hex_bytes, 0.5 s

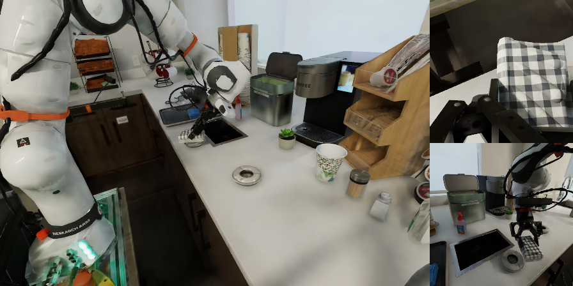R -134 398 797, -68 73 1, 3 2 100, 67. Camera 484, -4 49 87, 100 9 0

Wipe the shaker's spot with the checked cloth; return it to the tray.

92AB2C92864C8009D1B03
